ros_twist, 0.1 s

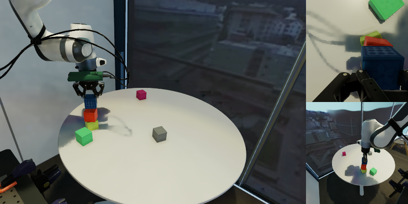R 530 227 160, 2 1 -100, -78 63 0, 44. Camera 123 -460 578, 70 54 -47, 64 -77 8

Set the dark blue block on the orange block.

twist: {linear: {x: 0.000, y: 0.000, z: 0.000}, angular: {x: 0.00, y: 0.00, z: 0.00}}
gripper: {position: 0.004}
